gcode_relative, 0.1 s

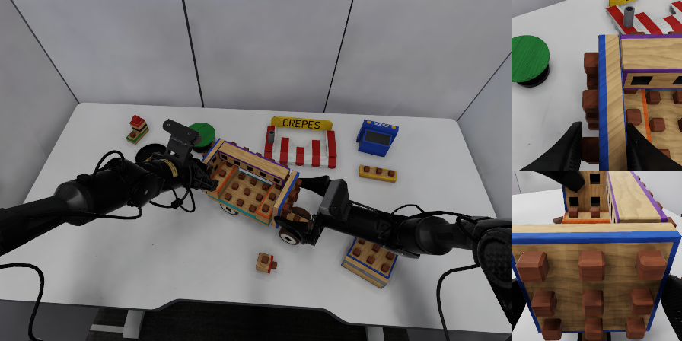R 332 -59 128, 39 89 -24, 92 -40 0, 95. L 388 135 153, 64 -29 -71, -41 -91 0, 27. Camera 20 -8 695, 56 4 -83, 7 -100 0

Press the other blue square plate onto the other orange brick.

T1 G91 G1 X0.3 Y-0.3 Z0.4 A0.0 B0.0 C0.0 S54.1
T2 G91 G1 X0.0 Y-0.1 Z-0.4 A0.0 B0.0 C0.0 S0.0
